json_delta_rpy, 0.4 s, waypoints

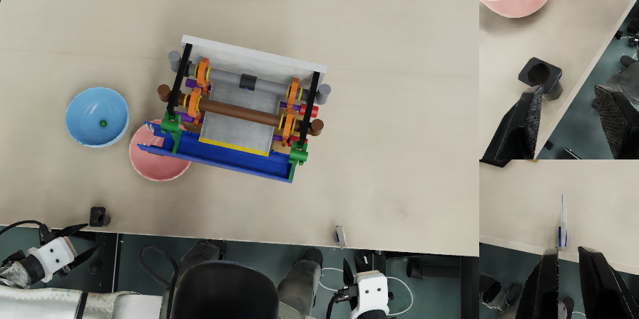R 135 -209 64, 83 25 -49, 29 -96 0, 16. L 116 293 61, 61 -56 -56, -76 -62 -22, 41. Camera 77 -5 940, 26 3 -97, 13 -99 0

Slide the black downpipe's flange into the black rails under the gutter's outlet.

{"right": {"position": {"x": -1.9, "y": 0.7, "z": -2.2}, "rotation": {"roll": 0.0, "pitch": 0.5, "yaw": -0.2}}, "left": {"position": {"x": 4.1, "y": 20.1, "z": -19.3}, "rotation": {"roll": -9.0, "pitch": 5.8, "yaw": 8.6}, "grip": 0.51}}
